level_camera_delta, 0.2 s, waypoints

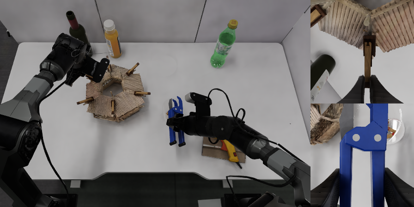R 73 722 262, -51 79 35, 84 54 2, 47. L -252 696 443, -18 94 29, -40 20 -90, 6. Camera 859, 0 91 42, 100 0 0

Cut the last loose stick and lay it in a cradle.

R500500500500500500499 L496503501499497500494
